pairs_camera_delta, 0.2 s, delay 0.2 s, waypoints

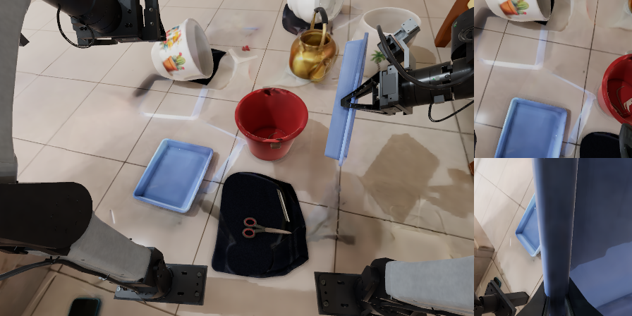R 219 -110 423, -66 2 75, 75 2 66, 10. L -193 -234 417, 10 -17 98, 99 0 -10, 98. Camera 712, -9 -52 -85

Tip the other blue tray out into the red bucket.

R: position x=+17 y=+39 z=+24 rotation rx=-0.9 ry=+4.4 rz=-15.1 grip=-10 | L: position x=+0 y=+0 z=+0 rotation rx=-0.5 ry=-0.4 rz=+0.1 grip=+1
